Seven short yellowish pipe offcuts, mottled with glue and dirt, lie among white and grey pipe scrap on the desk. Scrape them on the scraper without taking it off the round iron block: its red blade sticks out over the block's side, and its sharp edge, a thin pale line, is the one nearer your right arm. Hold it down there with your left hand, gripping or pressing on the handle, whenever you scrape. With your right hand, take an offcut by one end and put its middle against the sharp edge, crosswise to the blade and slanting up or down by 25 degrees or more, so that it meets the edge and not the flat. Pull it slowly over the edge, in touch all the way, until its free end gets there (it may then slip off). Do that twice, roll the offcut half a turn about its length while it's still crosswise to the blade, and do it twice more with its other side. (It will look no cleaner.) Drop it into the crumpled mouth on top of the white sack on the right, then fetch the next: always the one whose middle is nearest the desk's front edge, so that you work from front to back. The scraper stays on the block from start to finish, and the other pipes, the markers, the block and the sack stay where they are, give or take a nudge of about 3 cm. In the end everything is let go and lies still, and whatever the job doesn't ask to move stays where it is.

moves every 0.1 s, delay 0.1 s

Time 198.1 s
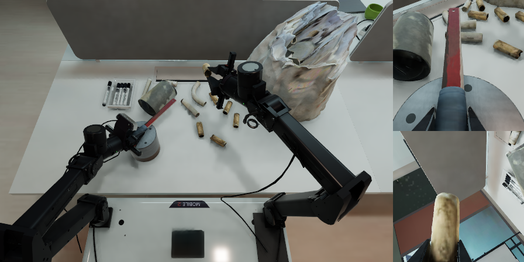C560 R519629388454530584499594466022 L453688362556544570578501437026

R555470525520505455490 L501506496
R557475526516505454490 L501506496
R558478526514505453490 L501506496
R560482526511505452490 L501506496
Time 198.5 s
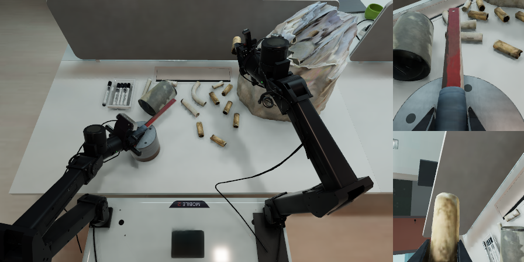C560 R538619397474529592542589484022 L453688362556544570578501437026

R561484527509505451490 L501506496
R562488528505505450490 L501506496
R563491527502505450490 L501506496
R563496527499505452490 L500506496
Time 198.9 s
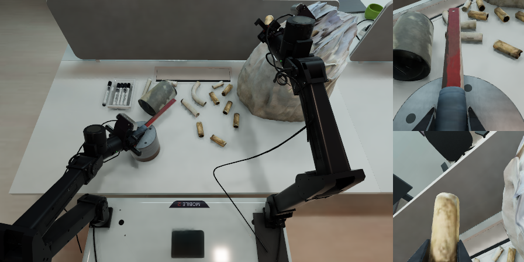C560 R562613409498527596585551487022 L453688362556544570578501437026

R564498527497505454490 L500506496
R562502527495504464490 L501506496
R561504526495503472490 L501506496
R551506521497501484490 L501506496
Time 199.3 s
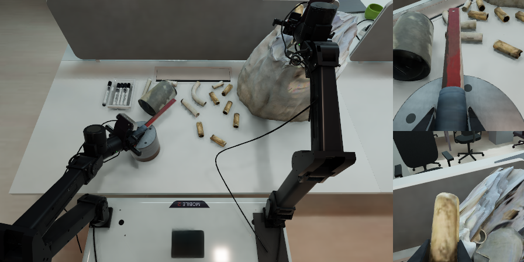C560 R590614421519527594598504479022 L453688362556544570578501437026

R541507518498499492490 L501506496
R525502513500498497490 L500506496
R515500508 L500506496
R505499503 L501506496
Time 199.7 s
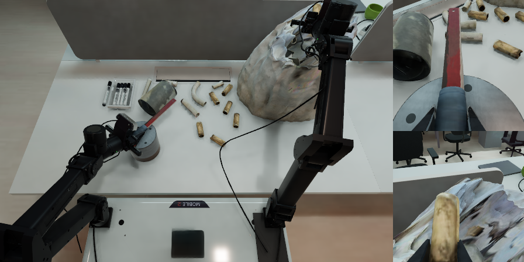C560 R599616426520528594598500480022 L453688362556544570578501437026

R502497501 L501506496
R500497501 L501506496
R500498501 L501506496
L501506496
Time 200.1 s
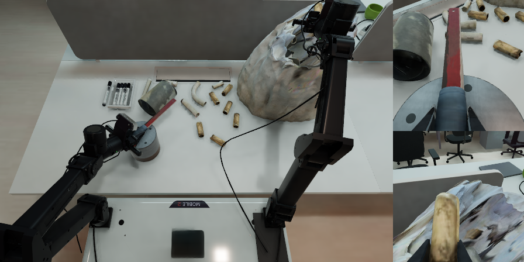C560 R600615426519527594598500480022 L453688362556544570578501437026

L501506496
L501506496
L500506496
L500506496
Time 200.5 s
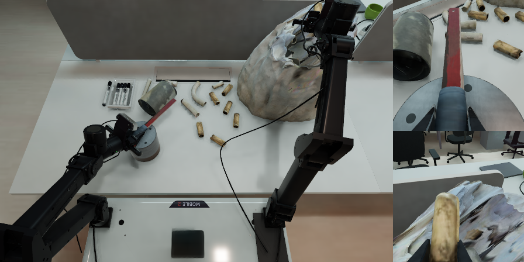C560 R600615426519527594598500480022 L453688362556544570578501437026

L501506496
L501506496
L501506496
L501506496
R500500500500500500528 L501506496
R500500500500500500528 L500506496
R500500500500500500522 L500506496
R500500500500500500505 L501506496
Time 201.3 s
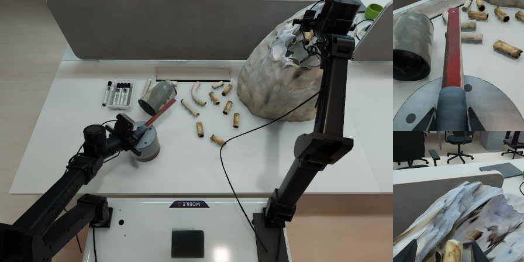C560 R600615426519527594598500480048 L453688362556544570578501437026

L501506496
L501506496
L501506496
R495500495 L500506496
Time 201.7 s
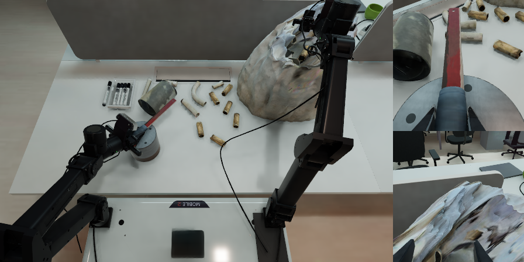C560 R600615426519527594598500480049 L453688362556544570578501437026

R490499489 L501506496
R476496475 L501506496
R466491464 L500506496
R457492454 L501506496
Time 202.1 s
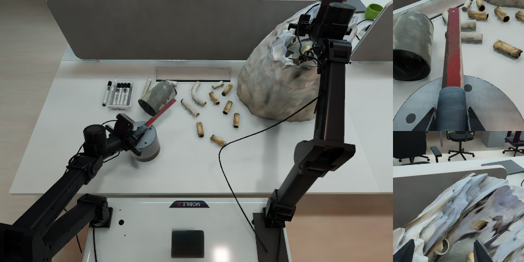C560 R591615418518528594598499482049 L453688362556544570578501437026

R454497449 L501506496
R453505446499498501500 L500506496
R454510446497495501500 L501506496
R455520447494490501500 L501506496
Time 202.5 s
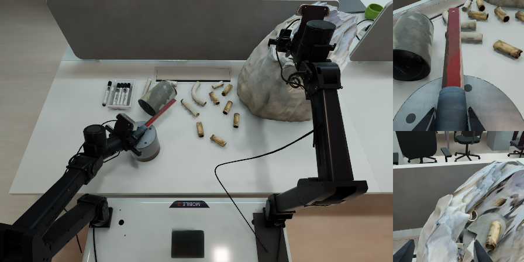C560 R572614397513527596599499487049 L453688362556544570578501437026

R456528448492486501500 L500506496
R458539451490482500500 L501506496
R459545453490480500500 L501506496
R462554459489478499500 L501506496
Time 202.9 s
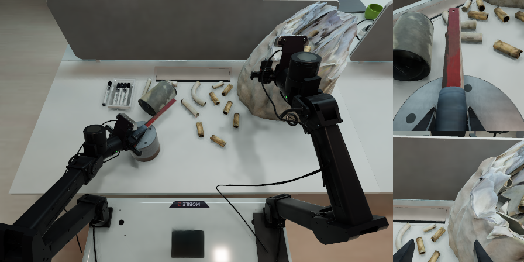C560 R555626377491535593599499510049 L453688362556544570578501437026

R466559463489478498500 L501506496
R471565469490477497500 L500506496
R474567473491477497500 L501506496
R477568479492477497500 L501506496
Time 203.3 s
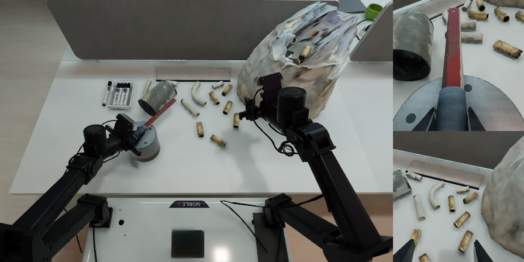C560 R544651364466548581592500538049 L453688362556544570578501437026

R479569484493477496500 L500506496
R482570488494476495505 L501506496
R484570491494475495505 L501506496
R487567495495477495500 L500506496
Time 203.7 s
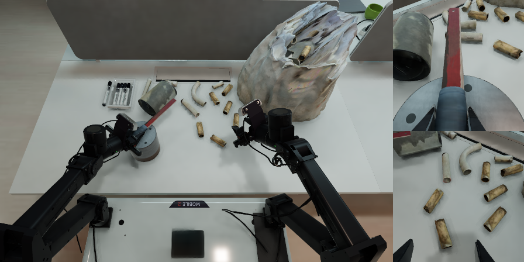C560 R538679358449559562578501563053 L453688362556544570578501437026

R488565497497478496500 L501506496
R490553499499483497500 L501506496
R492543499500487498500 L500506496
R494526501501492499500 L501506496
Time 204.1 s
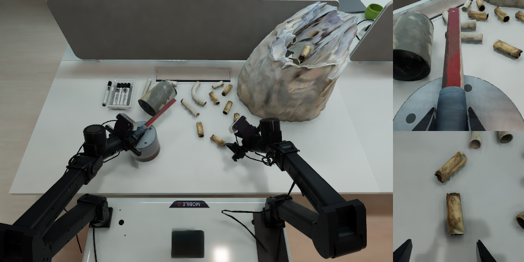C560 R535701358440564547562501578053 L453688362556544570578501437026

R496517500500496500500 L501506496
R497508499 L500506496
R498505497 L501506496
R498503496 L501506496
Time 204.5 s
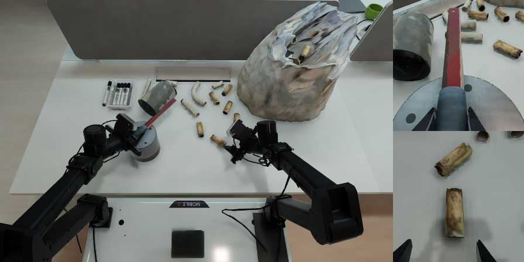C560 R535705359439564547560499580053 L453688362556544570578501437026

R498503496 L501506496
R498503496 L501506496
R499502497 L500506496
R500502497 L500506496
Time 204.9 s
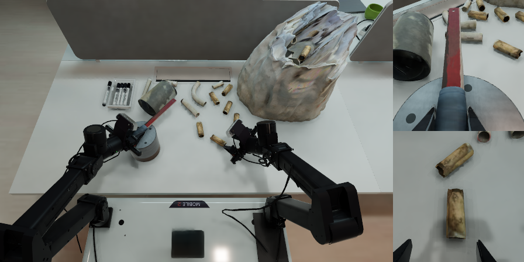C560 R534705358438564546560500580053 L453688362556544570578501437026

R500502498 L501506496
L501506496
L501506496
L501506496
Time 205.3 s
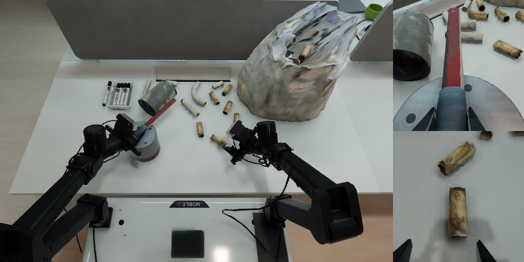C560 R534706358438564545559501580053 L453688362556544570578501437026

L501506496
L500506496
R500500500500502500500 L500506496
R500500500500503500500 L501506496
R500502503501508499500 L501506496
R500504507501512499500 L501506496
R498510512501516500500 L501506496
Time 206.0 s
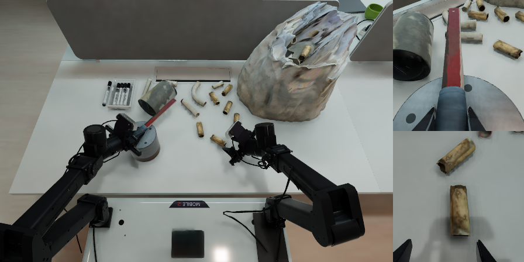C560 R533707357442565548564501577053 L453688362556544570578501437026

R496515516501517500500 L501506496
R495517517501514501494 L501506496
R495516518502511501494 L500506496
R494512515503507501495 L500506496
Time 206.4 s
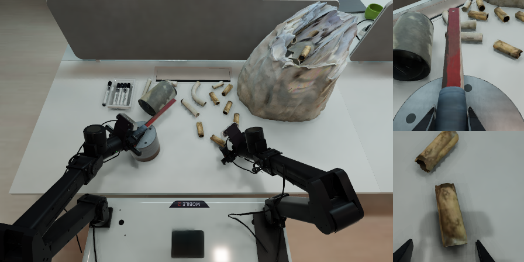C560 R531715361450567556575501566049 L453688362556544570578501437026

R495509513503504501500 L501506496
R497504510503502501500 L501506496
R498502507502502500500 L501506496
R499499505502502500460 L501506496
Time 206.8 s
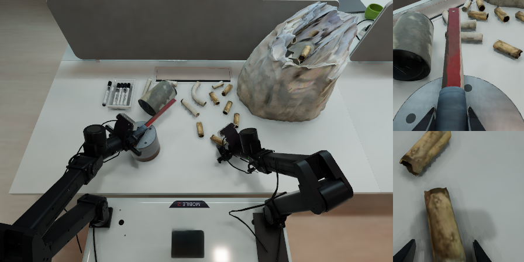C560 R530719364451566557577501564047 L453688362556544570578501437026

R500498504502502500460 L500506496
R501497504502502500468 L501506496
R501498503502501500477 L501506496
R501498503501501500477 L500506496
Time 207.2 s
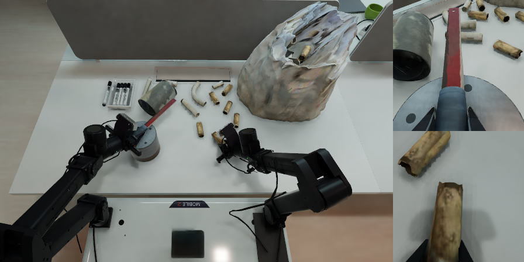C560 R529719364451565558577500564024 L453688362556544570578501437026

R500498503501501500477 L501506496
R501498503 L501506496
R500498502 L500506496
R500498502 L501506496
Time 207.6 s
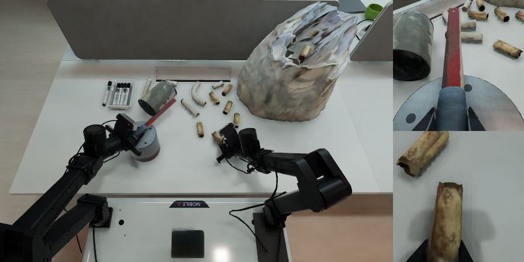C560 R530719365452565558577500564024 L453688362556544570578501437026

L501506496
L500506496
L501506496
L501506496
L500506496
L501506496
L501506496
L500506497
L501506496
L501506496
L501506496
R500500500500500500514 L501506496
R500500499500500500510 L500506496
